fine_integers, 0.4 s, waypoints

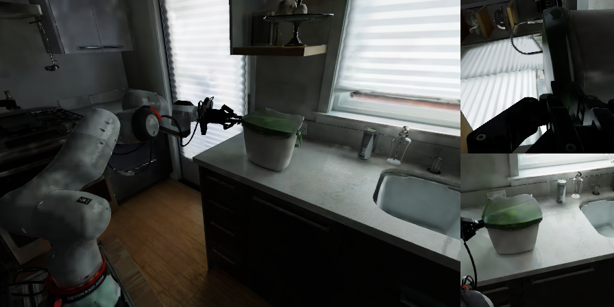R 772 164 217, 40 -92 -1, 16 8 -98, 17. Camera 23 -579 557, 61 66 -45, 73 -69 -2
77243,16373,21698,-2245,19643,-18762,1703

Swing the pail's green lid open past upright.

77131,16813,23753,-3802,20475,-19224,18
